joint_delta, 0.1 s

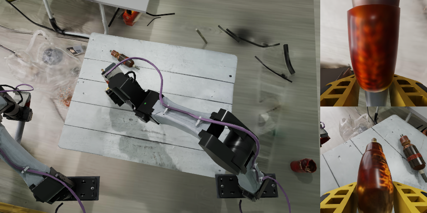R joints 55 123 85 -2 10 9, 353 144 87, 57 52 -64, 67 -74 -1, 40. L joints 41 149 81 -12 -8 48, 308 613 -180, 3 22 -98, -11 -97 -22, 34. Camera 49 -2 883, 27 -1 -96, -1 -100 1

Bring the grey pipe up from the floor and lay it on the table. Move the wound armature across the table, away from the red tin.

R571586653456575570487 L441376439410507384480
